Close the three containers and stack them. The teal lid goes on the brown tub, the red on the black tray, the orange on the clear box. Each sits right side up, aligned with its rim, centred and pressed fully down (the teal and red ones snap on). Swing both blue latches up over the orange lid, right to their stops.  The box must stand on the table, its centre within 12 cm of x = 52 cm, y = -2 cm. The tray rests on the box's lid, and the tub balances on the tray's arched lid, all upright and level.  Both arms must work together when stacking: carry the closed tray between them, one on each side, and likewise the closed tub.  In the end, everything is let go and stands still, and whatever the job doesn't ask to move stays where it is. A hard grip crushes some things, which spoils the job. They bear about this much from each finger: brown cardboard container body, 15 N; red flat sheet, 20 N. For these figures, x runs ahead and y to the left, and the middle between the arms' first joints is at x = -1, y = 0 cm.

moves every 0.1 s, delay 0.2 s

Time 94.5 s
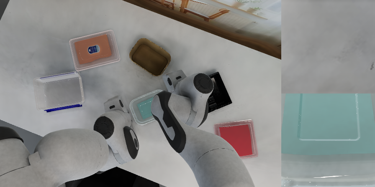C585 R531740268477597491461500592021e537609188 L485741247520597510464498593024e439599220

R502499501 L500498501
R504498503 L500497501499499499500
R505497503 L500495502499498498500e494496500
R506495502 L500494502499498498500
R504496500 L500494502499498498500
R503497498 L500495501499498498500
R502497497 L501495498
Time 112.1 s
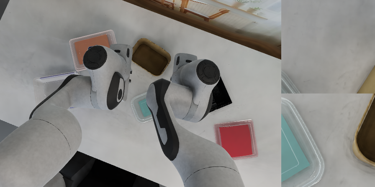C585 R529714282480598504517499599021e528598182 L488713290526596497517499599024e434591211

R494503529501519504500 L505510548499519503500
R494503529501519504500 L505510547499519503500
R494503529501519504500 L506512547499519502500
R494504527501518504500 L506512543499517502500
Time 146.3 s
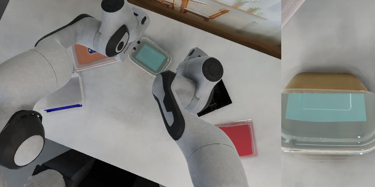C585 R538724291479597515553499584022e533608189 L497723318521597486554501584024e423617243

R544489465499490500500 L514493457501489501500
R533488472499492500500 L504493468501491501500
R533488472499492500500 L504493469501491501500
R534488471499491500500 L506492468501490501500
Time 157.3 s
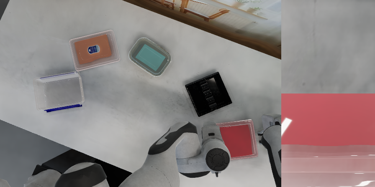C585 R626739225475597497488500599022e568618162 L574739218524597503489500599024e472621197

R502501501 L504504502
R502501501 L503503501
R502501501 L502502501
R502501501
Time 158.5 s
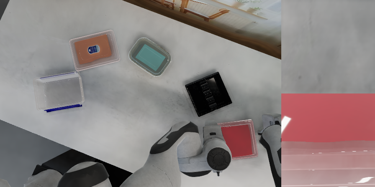C585 R626740226476597497489500599022e568618163 L576740219525597503489500599024e473624197

R490500496 L504501501
R492499496 L502501500
R493498496
R494498496
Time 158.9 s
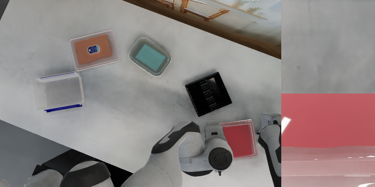C585 R625741226476597497489500599022e568618163 L578740219526597503489500599024e474625197

R494498496
R494498496
R494498496
R494498496
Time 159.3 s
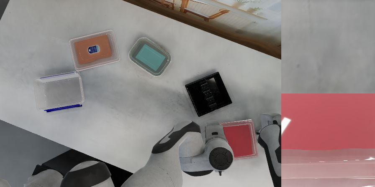C585 R625741226476597497489500599022e568618163 L578741219525597503489500599024e474625197

R494498496
R494497496
R495497496
R496497496
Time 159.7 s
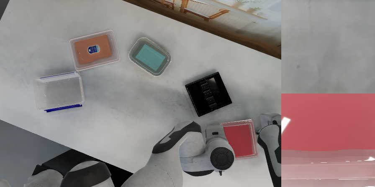C585 R625741226477597497489500599022e568618163 L578741219524597503489500599024e474625197

R496497497
R497497497
R497497497
R497497497
R497497497
R497497497
R497497497
R498498498
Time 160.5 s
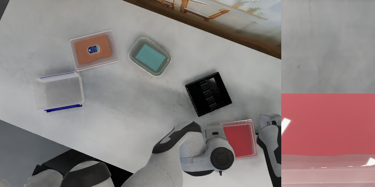C585 R624741226477597497489500599022e568617163 L578741219524597503489500599024e474625197

R500498498
R501498499
R502498500
R502498500
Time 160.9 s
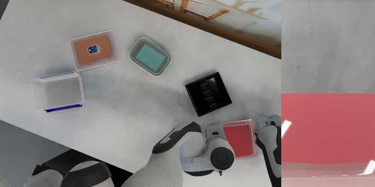C585 R623740225476597497489501599022e567617162 L578741219524597503489500599024e474625197

R502498500
R502498500
R502498500
R502498500
R502498500
R501498500
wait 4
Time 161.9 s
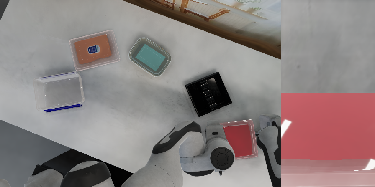C585 R624740225477597497489500599022e567616162 L578741219524597503489500599024e474625197

R498500501501500501500 L501500500499501500500
R496500501 L503500500
R495500500 L504500501
R494500500 L506500501
R494500499 L507500501
R494500500 L508501501
R494500500 L508501501
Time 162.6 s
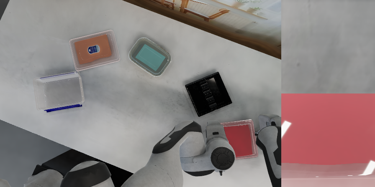C585 R623740225476597497489500599022e567616162 L578740219523597503489500599024e474625197

R494500501 L508502500
R494501501 L507502500
R494501501 L507501500
R494501502 L507501500
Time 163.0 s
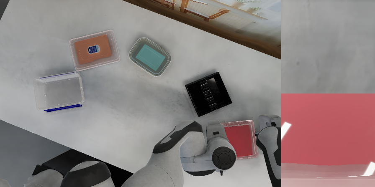C585 R623740225476597497489500599022e567616162 L578740219523597503489500599024e474625197

R494501501 L507501500
R494501501 L507501500
R494501502 L507501500
R494501502 L507501500
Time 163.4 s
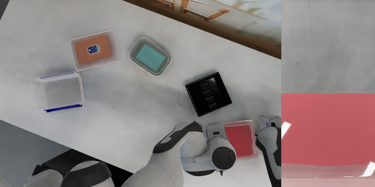C585 R623740225477597498489500599022e567615162 L578740219523597503489500599024e474626197

R494501502 L507501500
R493502501 L506501500
R492502501 L505501499
R491502501 L505501499
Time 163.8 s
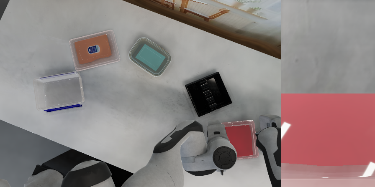C585 R623739225477597498489499599022e567615162 L579740220523597503489500599024e474626197

R491502501 L505501499
R491502501 L505501499
R491502501 L505501499
R491502501 L505501499
R491502501 L505501499
R491502501 L505501499
R491503501 L505501499
R491503501 L505501499
R490499501 L506498499
R488496501 L508495500
R487487501 L508485500
R487478501 L509475499
R486466501 L508461500
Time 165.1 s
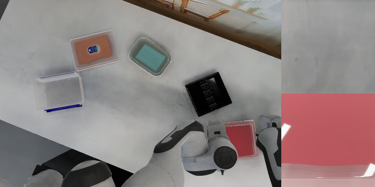C585 R623738225478598498489499599022e566614161 L579740220522598503489500599024e474626197

R484457502500499503500 L506448501
R479452506499499504500 L501439504500500498500
R474450510498498505500 L497434507
R467456518498497506500 L490438512499498498500
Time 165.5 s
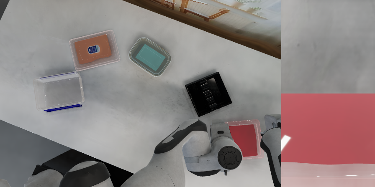C585 R625727226481598500488498599022e563609159 L580732221522598503488500599024e472622197

R461463524498497507500 L484443517499497497500
R456475531497496507500 L479453522499496497500
R454484535497495507500 L477461525499495497500
R460494527496496508500 L483471518499496496500
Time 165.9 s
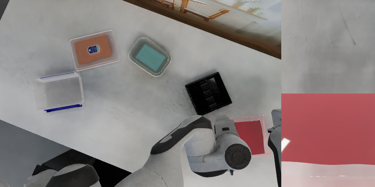C585 R622713232482598500485497599022e559603159 L578719227521598504486499599024e468615198

R460500529496496508500 L483476519499495496500
R461503532496496508500 L484479521499495495500
R466505525496497507500 L489481516499496495500
R464507531496496507500 L487482521500495495500
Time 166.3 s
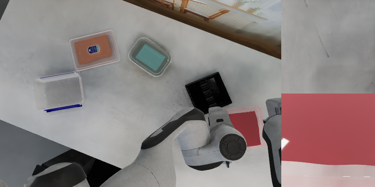C585 R615709241482598499480497598022e556602162 L571716234519598504482499598024e464610200

R463509536496496507500 L486482525500494494500
R467510529496497507500 L490482519500495494500
R466511533495496507500 L488482523501495494500
R464512536495495507500 L487481526501494493500
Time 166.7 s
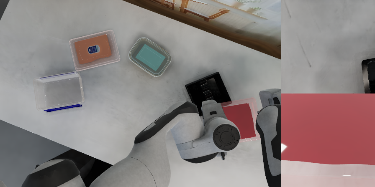C585 R609708250482598499476496597022e555603165 L566716241518598504477500597024e462609202

R469512529495496506500 L492481520501495493500
R467512533495495506500 L490481523501495493500
R465513536495495506500 L488481526501494493500
R463514540495494506500 L486482529501494493500
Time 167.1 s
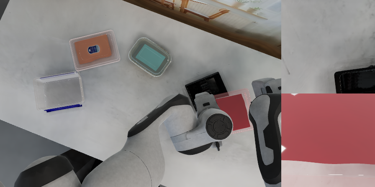C585 R604708259481598499472496596022e554605169 L561716248517598505473500596024e460608205

R463514540494495505500 L486483530502494493500
R468515532494496505500 L490483524502495493500
R471516527494496505500 L493484519502495493500
R475516522494497505500 L496484514502496493500
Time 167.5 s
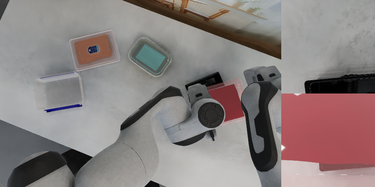C585 R598708269481598498467496594022e553609174 L556717256516598506469500595024e458607207

R477516519495497505500 L497484512502496493500
R478516517495498505500 L498484511502497493500
R479516515495498505500 L499484510502497493500
R480516513495498505500 L499486508502497493500
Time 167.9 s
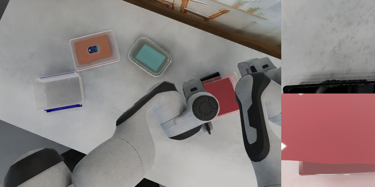C585 R595709275481598497465496593022e553612178 L553717260517598507466499594024e457607208

R481517511495499504500 L500487507502498493500
R482518510495499504500 L500489506501498493500
R482518510495499504500 L499490506501498494500
R483517509495499504500 L500490505501498494500
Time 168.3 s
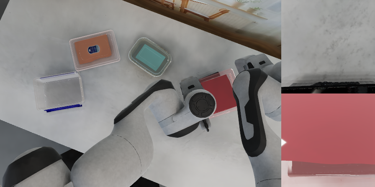C585 R593711277481598497464496593022e553614180 L552718262517598507465500594024e457607209

R484515507495499504500 L502489504502498494500
R486512505495499504500 L503489502502499494500
R486511503495499504500 L504488502502499494500
R486510503495499504500 L504488501502499494500
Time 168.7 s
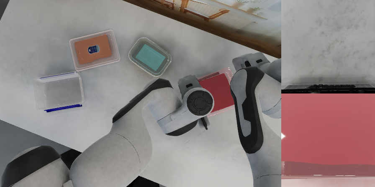C585 R593712279480598496463496593022e553616181 L551718263517598507464500593024e456607210

R486510503495499504500 L504488501502499494500
R486510503495499503500 L504488501502499494500
R486510503495499503500 L504489501502499494500
R486510503495499503500 L504489501501499494500
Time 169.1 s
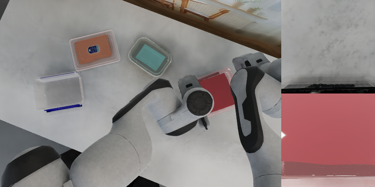C585 R593712279480598496463496593022e553616181 L551718263518598507464500593024e456607210

R486510503495500504500 L504489501501499495500
R486510503495500504500 L504489501501499495500
R486510503495500504500 L504489501501499495500
R486509503495500504500 L504489501501499495500
R486509503495500504500 L504489501501499495500
R484516503495499504500 L501490500501498494500
R482522504494499504500 L499491499501498493500
R481529505493498505500 L497495499501497492500
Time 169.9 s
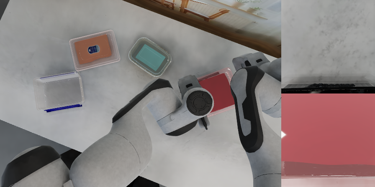C585 R593713279480598496463497593022e553617182 L551718263518598507464500593024e456607210

R480535506493498505500 L496497499501497491500
R482536505494498504500 L498501499501498492500
R485535504494499504500 L500503500501498493500
R487527504495499503500 L503500500501499494500
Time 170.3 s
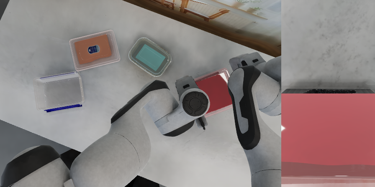C585 R591718279478597494462498592022e554620183 L549721263520598507462501593024e456607210

R492522505496500502500 L501504499500499495500
R501516505 L496509498
R507513505 L494513498
R510511505 L493512499
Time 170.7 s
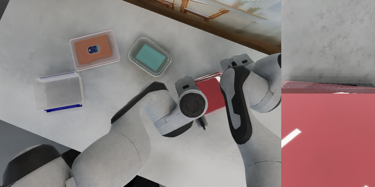C585 R585725279475596490461500592022e554623185 L552721263524597509462501592024e457608210

R510512505 L493512499
R510513506 L493511499
R510516506 L493511499
R510517505 L493510499
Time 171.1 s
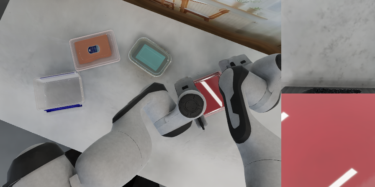C585 R585726279475596489461500592022e554624186 L552724263524597509462501592024e458610211

R510517505 L493507499
R510516505 L493504499
R510516505 L493502499
R510516505 L492501499
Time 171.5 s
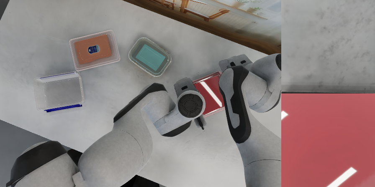C585 R585726279475596489461500592022e554624186 L552726263524597509461501592024e458611211

R510516505 L492501499
R509516505 L492502498
R508516505 L493502496
R507516504 L493501495
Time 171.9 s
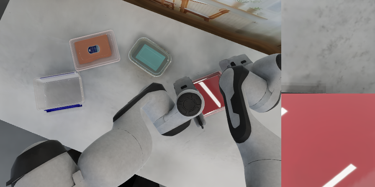C585 R586727279475596490461500592022e554624186 L551726264525596508461502592024e458611212

R506515503 L493501495
R506515503 L493501495
R506515503 L493501495
R506515503 L493501495
R506515503 L493501495
R507515503 L494501496
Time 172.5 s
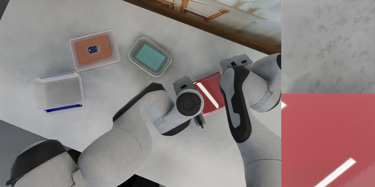C585 R586727279475596490461500592022e554625186 L551726264526596508461502592024e458611212

R507515503 L495499497
R507516503 L496497499
R506516503 L498495500
R506515503 L498494501
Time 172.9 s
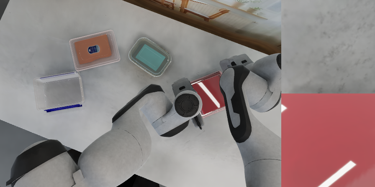C585 R586727279475596490461500592022e554625186 L550728263525596508461503592024e458611212

R506515503 L499494501
R506515503 L499494501
R506515503 L499494501
R506515503 L499494501
R506515503 L499494501
R505515503 L499494501
R505515503 L499495500
R505515503 L498497499
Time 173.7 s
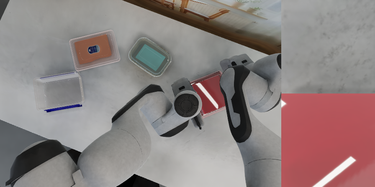C585 R586727280475596490461500592022e554625186 L550727263526596508461503592024e458610212

R505515503 L499499499
R505515503
R505515503
R505515503 L500502500
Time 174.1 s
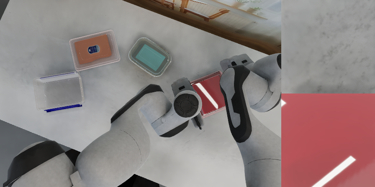C585 R586727280475596490461500592022e554625186 L550726263526596508461503592024e457610212

R505515503
R505515503
R505515503
R505515503
R505515503
R505515503
R505511502499500499500 L500499500500500501500
R505506501 L500497500501501502500
R505500499500500498500 L501494500
R505494498 L501491501501501503500
R507488498501501498505 L503485502501501504500
R510481499501501498505 L504481503502501504500
R515476501501501498513 L507476505502501503513
R520472502501501498511 L510473506502501503513
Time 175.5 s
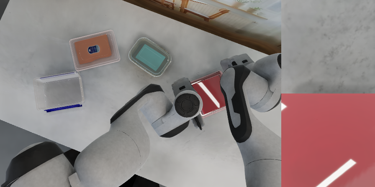C585 R587726280475596490462499592025e554624186 L550724262524597507462503592024e457608211

R522471504500500498516 L511472507502501502517
R524471506500500499509 L511472507502500502509
R522475506500500500510 L509476507502500502511
R519479506 L508481506502500502505
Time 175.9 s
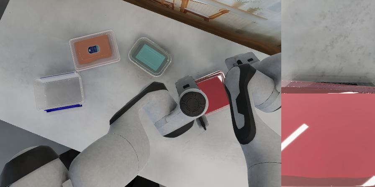C585 R591720281477597492463499593045e554623185 L552716263524597507462502593046e456606209

R515486505 L506488505502500502500
R511491504 L504494504502500503500
R508495503 L503497504502500503500
R507497503 L503499504502500503500
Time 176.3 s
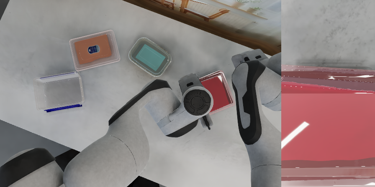C585 R594716281477597492464500593048e554623185 L553712264524597507463502593049e455604209

R507497503 L503498504502500502500
R507496503 L503498505502500502500
R507496503 L503498505502500502500
R507496503 L503498505502500502500
R507496503 L503498505502500502500
R507496503 L503498505502500502500
R507496503 L503499504
